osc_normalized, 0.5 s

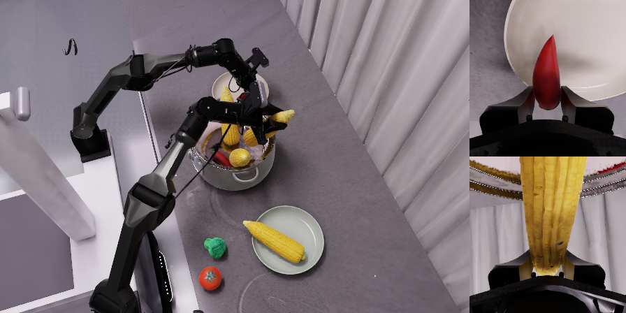R 544 -4 215, 91 -12 -40, 16 98 9, 38. L 565 242 69, 44 4 -90, -15 99 -3, 32. Camera 216 -600 1073, 17 51 -84, 95 -32 0

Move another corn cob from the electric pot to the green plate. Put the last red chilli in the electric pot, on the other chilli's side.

[0.003, 0.002, -0.013, -0.009, 0.005, -0.008, 1.00, 0.003, 0.002, -0.009, 0.010, 0.004, -0.005, 1.00]
